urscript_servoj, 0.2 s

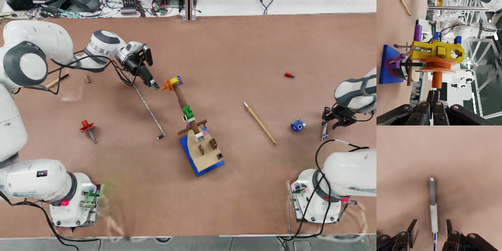R joints -11 -1 -13 -163 -1 149 0, 270 -649 42, -23 9 -97, -40 -92 1, 42. L joints 5 47 -24 -97 -51 81 48, 399 157 204, -74 -68 -2, 2 -4 100, 1. Camera -85 18 1042, 34 0 -94, -1 -100 -1
servoj([-0.1990, -0.0120, -0.2286, -2.8379, -0.0147, 2.5928, 0.0066]) # right
rq_move(128) # right
servoj([0.0813, 0.8181, -0.4225, -1.6854, -0.8912, 1.4095, 0.8296]) # left
rq_move(253) # left

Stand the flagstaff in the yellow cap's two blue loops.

servoj([-0.1966, 0.0658, -0.2239, -2.8159, 0.0207, 2.6306, -0.0438]) # right
rq_move(130) # right
servoj([0.1121, 0.7780, -0.4168, -1.7071, -0.8742, 1.3615, 0.8308]) # left
rq_move(255) # left
